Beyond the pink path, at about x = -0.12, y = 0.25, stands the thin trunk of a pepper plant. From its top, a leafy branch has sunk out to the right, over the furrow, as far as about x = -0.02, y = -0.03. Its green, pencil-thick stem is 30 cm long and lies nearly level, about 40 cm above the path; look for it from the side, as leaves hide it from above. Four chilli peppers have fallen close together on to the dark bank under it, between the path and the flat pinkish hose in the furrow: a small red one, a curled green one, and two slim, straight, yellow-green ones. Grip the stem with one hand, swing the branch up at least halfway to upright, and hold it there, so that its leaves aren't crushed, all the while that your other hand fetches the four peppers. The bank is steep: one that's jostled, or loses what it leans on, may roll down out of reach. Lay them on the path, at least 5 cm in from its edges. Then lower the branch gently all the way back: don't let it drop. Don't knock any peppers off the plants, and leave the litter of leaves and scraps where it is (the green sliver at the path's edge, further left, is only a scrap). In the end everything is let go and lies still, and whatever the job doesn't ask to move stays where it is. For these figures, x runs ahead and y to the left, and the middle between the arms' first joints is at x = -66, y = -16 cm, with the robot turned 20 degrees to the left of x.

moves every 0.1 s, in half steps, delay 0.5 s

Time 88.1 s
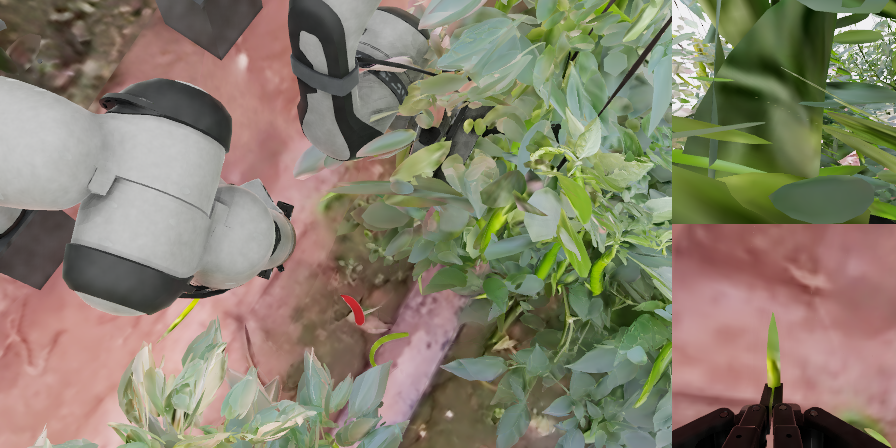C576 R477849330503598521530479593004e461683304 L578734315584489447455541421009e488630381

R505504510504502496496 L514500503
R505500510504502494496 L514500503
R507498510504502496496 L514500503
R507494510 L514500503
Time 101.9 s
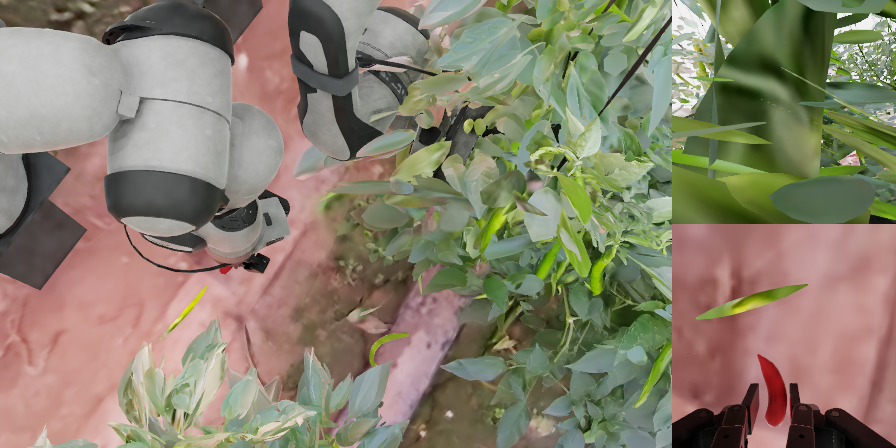C576 R458854322488599500589511456029e464684321 L578734315584489447455541421009e488630381

R498492500 L514500503
R500494502 L514500503
R502494502 L514500503
L514500503
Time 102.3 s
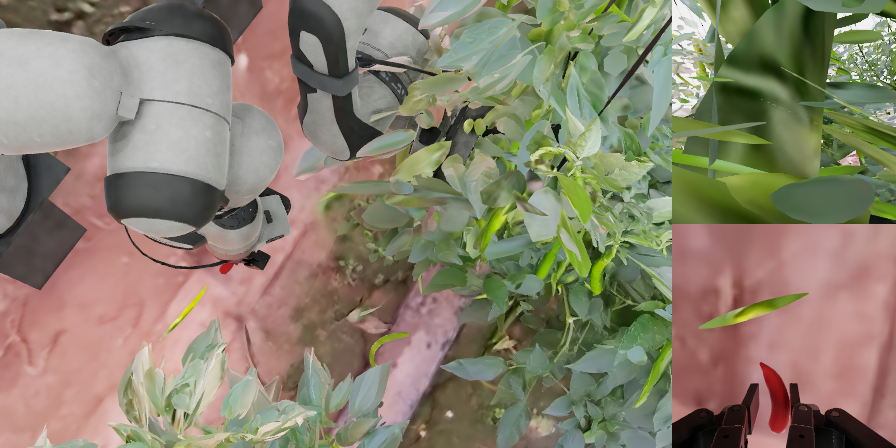C576 R458854323488599501588511454029e464684321 L578734315584489447455541421009e488630381

L514500503
L514500503
L514500503
L514500503
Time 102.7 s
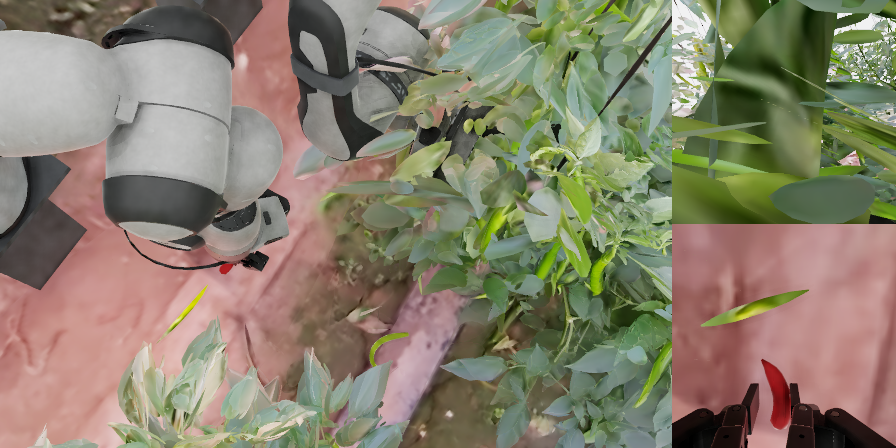C576 R457853323488599502588511454029e464684320 L578734315584489447455541421009e488630381

R500484498 L514500503
R502468496 L514500503
R527448483502508500500 L514500503
R552434467506518498500 L514500503
R591450441512532495500 L514500503
R620470421518546495500 L514500503
R641492410522552495500 L514500503
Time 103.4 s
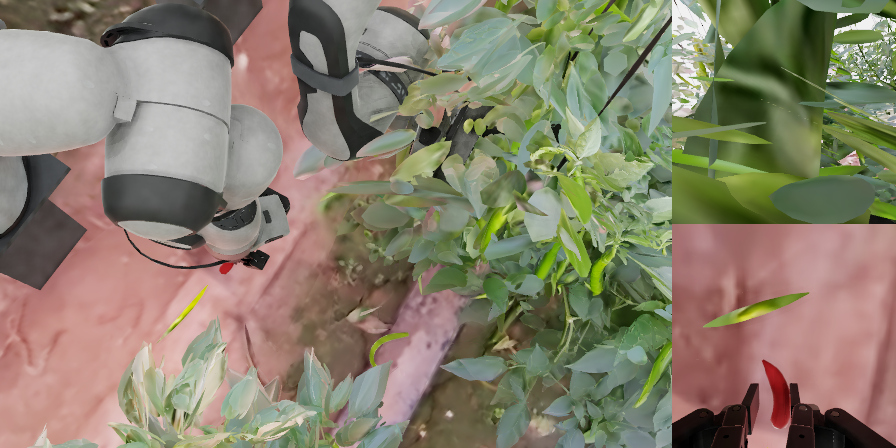C576 R458852323488599502588511454029e464682320 L578734315584489447455541421009e488630381

R655510405524556493500 L514500503
R659522409524556493500 L514500503
R662530415522556493500 L514500503
R664540423522556493500 L514500503
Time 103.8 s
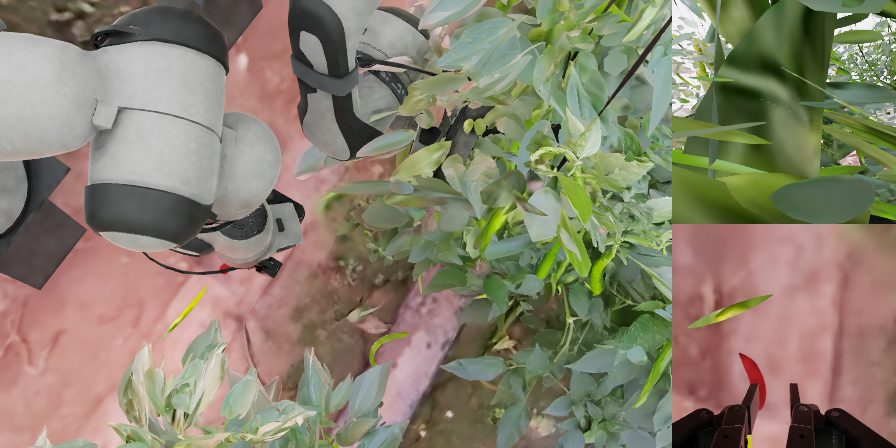C576 R466845318492600504585509448029e462675313 L578734315584489447455541421009e488630381

R666548427522558493500e475602441 L514500503
R651572444522558493500e478630457 L514500503
R636594453522556493500 L514500503
R601608471520546495500 L514500503
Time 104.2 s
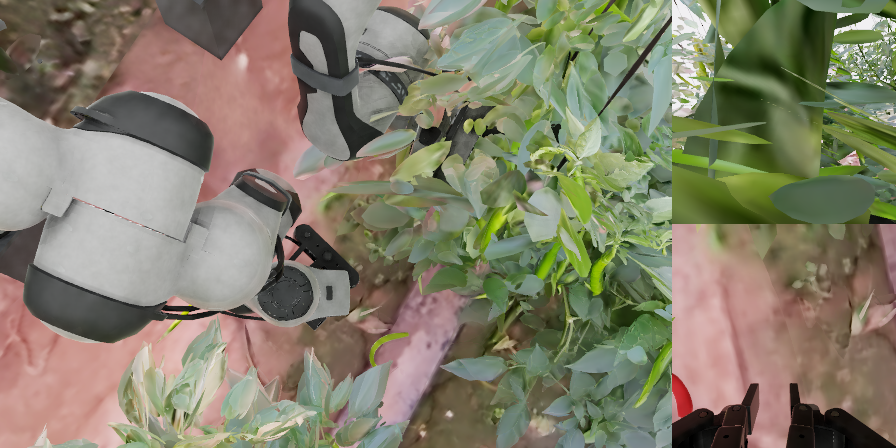C576 R488842302499599516569512428029e456673294 L578734315584489447455541421009e488630381

R573614484516538495500 L514500503
R554600497512530497500 L514500503
R542586504510526497500 L514500503
R536564506510520497500 L514500503
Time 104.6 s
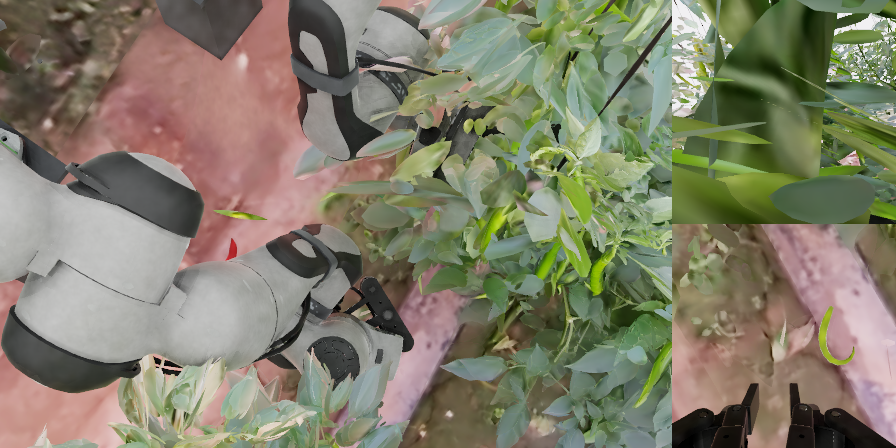C576 R510844289508597524549517414029e452681284 L578734315584489447455541421009e488630381

R532550504508516498500 L514500503
R524540505508514500500 L514500503
R520534505506512500500 L514500503
R514528505506510502500e501538522 L514500503
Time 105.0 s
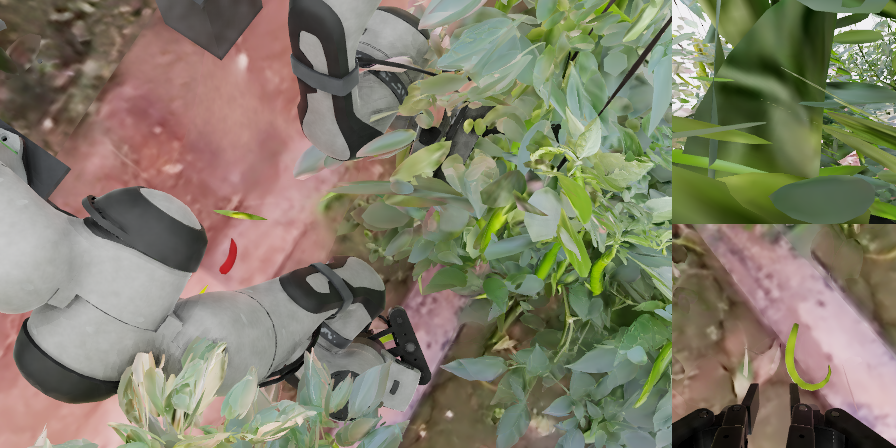C576 R519855285515595528535521409029e450697282 L578734315584489447455541421009e488630381

R510524507506510502500 L514500503
R509522510504506502500 L514500503
R507522510 L514500503
R505522512 L514500503
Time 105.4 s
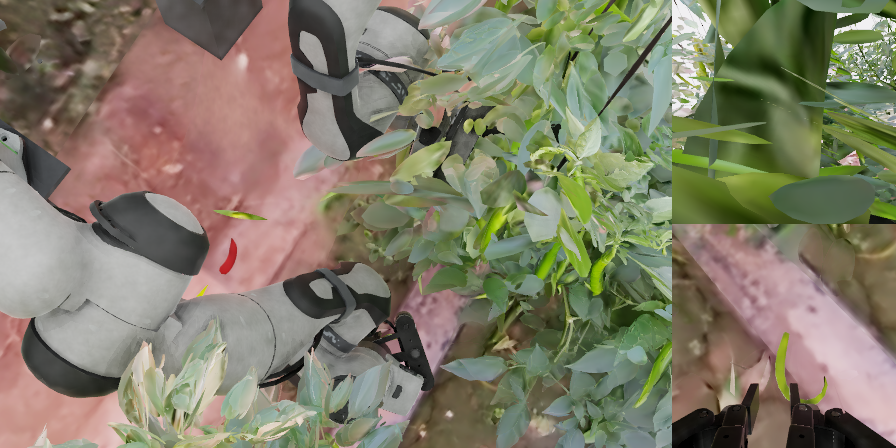C576 R522860285518594529531522408029e449704283 L578734315584489447455541421009e488630381

R503522510 L514500503
R502520506 L514500503
R504514500 L514500503
R504506496 L514500503
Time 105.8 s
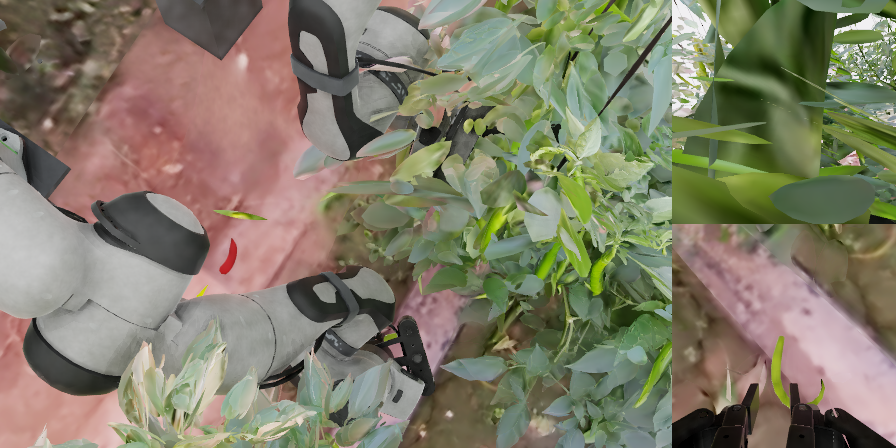C576 R523861285519594529528523407029e448706284 L578734315584489447455541421009e488630381

R502500494 L514500503
R500498494 L514500503
R498496496 L514500503
L514500503
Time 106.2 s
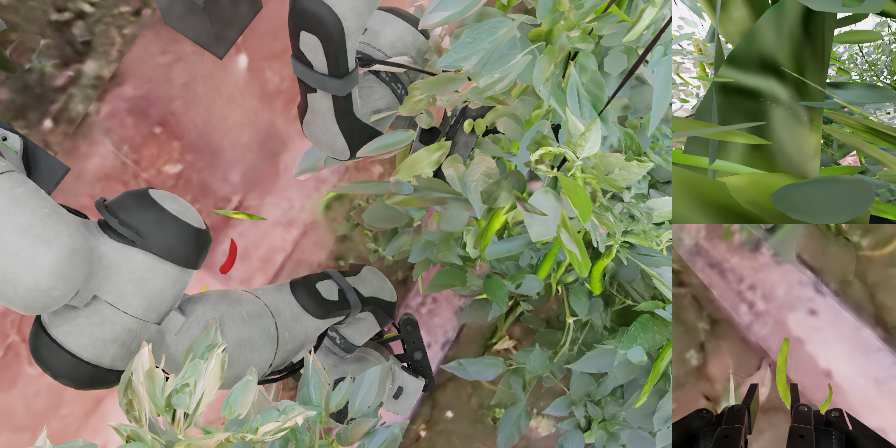C576 R524863287518593530527525407029e449707285 L578734315584489447455541421009e488630381

R498498502 L514500503
R498498502 L514500503
R498498502 L514500503
R498498502 L514500503
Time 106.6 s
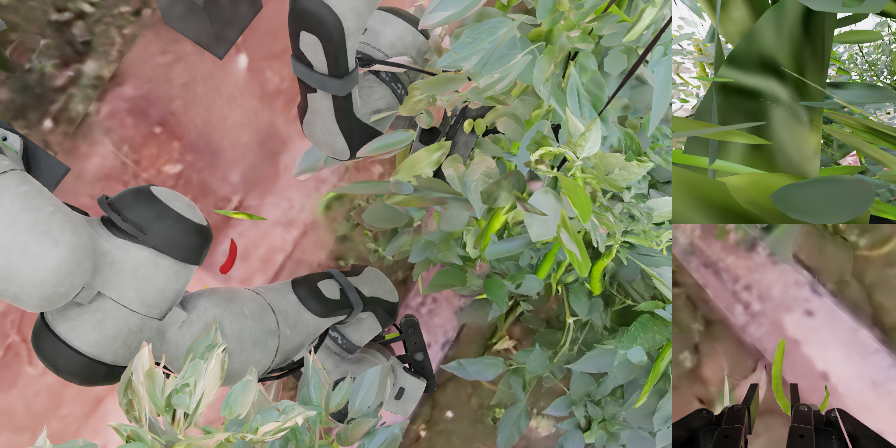C576 R524864286518594530527524407029e449709286 L578734315584489447455541421009e488630381

R498498502 L514500503
R498498502 L514500503
R498498502 L514500503
R498498502 L514500503
R498498502 L514500503
R498498502 L514500503
R498498502 L514500503
R498498502 L514500503
R496508504 L514500503
R496518506 L514500503
R498528508 L514500503
R502538508 L514500503
R506538508 L514500503
R514538503 L514500503
R516534501 L514500503
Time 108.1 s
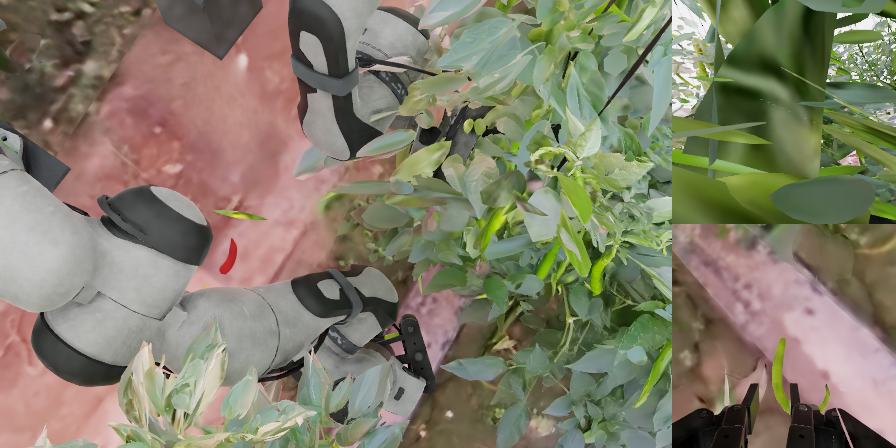C576 R524864286518594530527525407029e449709286 L578734315584489447455541421009e488630381

R518530499 L514500503
R518524497 L514500503
R516520497 L514500503
R512520497 L514500503
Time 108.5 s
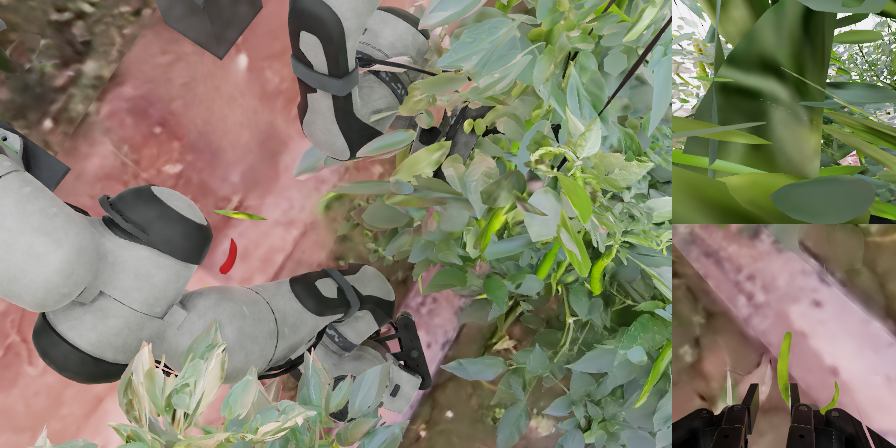C576 R522867288517594531527526407029e448711287 L578734315584489447455541421009e488630381

R510518497 L514500503
R510518497 L514500503
R510518497 L514500503
R510518497 L514500503
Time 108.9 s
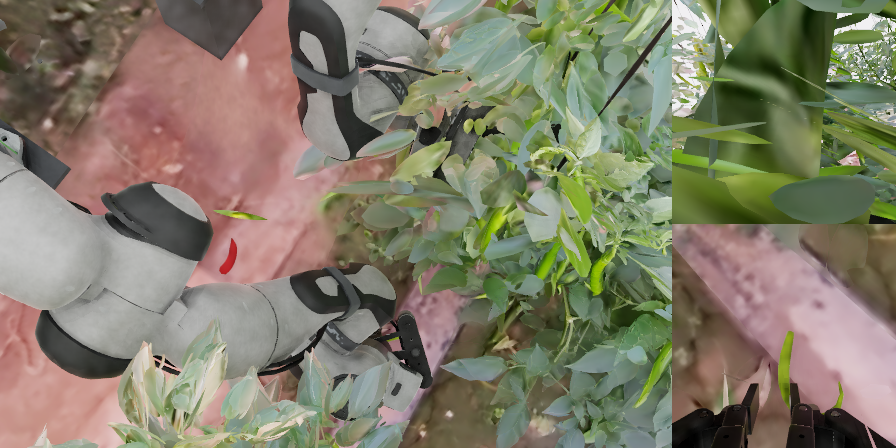C576 R523869288517593531527526407029e448714288 L578734315584489447455541421009e488630381

R508518498 L514500503
R508518498 L514500503
R508518498 L514500503
R508514498498502498471 L514500503
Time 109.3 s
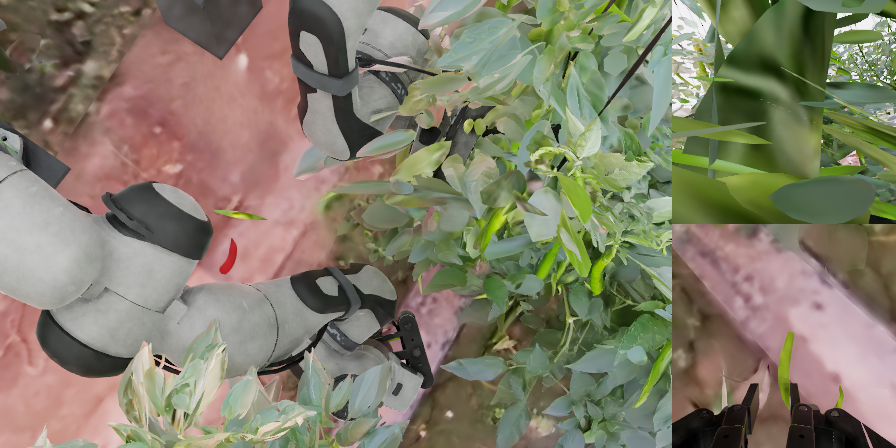C576 R523869288517593531528526407029e448714289 L578734315584489447455541421009e488630381

R510508495498502498471 L514500503
R510508497498502498475 L514500503
R508508500498502498485 L514500503
R508508500498502498495 L514500503
